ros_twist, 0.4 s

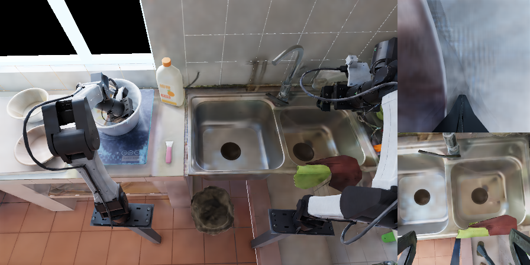R 276 -354 489, 48 0 -88, 1 -100 1, 98. L 381 323 247, 29 -43 -86, 19 -85 49, 0. Camera -157 31 1011, 52 2 -85, 4 -100 -1

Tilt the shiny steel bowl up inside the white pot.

right_twist: {linear: {x: 0.000, y: 0.000, z: 0.000}, angular: {x: 0.00, y: 0.00, z: 0.00}}
right_gripper: {position: 0.098}
left_twist: {linear: {x: -0.013, y: 0.053, z: 0.009}, angular: {x: 0.45, y: 0.05, z: 0.01}}
left_gripper: {position: 0.000}
